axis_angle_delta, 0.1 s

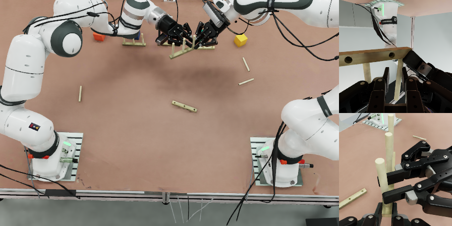R 432 -121 248, -35 66 -67, 88 48 1, 17. L 423 -98 275, -65 -76 -3, 76 -65 1, 24. Camera -315 0 1169, 40 -1 -91, 2 -100 2

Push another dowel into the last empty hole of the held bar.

right position: -0.5 0.2 -0.6; rotation: -0.68 0.28 0.68 0.5; gripper: 0.0
left position: 2.3 1.9 1.1; rotation: -0.68 0.74 -0.01 1.5; gripper: 2.4
